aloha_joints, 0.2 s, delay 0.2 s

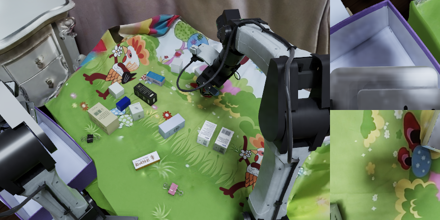R joints 8 110 91 -55 -7 -43, 418 -113 127, 25 16 -95, 78 -62 10, 92. L joints 49 94 59 -27 11 27, 278 462 88, 44 21 -87, 34 -94 -5, 80. Camera -118 17 698, 60 2 -80, 4 -100 0
[0.847, 1.648, 1.028, -0.476, 0.193, 0.466, 0.82, 0.145, 1.912, 1.580, -0.962, -0.125, -0.750, 0.94]

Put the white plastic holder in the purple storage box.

[0.962, 1.764, 0.981, -0.331, 0.232, 0.532, 0.76, 0.141, 2.055, 1.790, -1.002, -0.074, -0.610, 0.94]
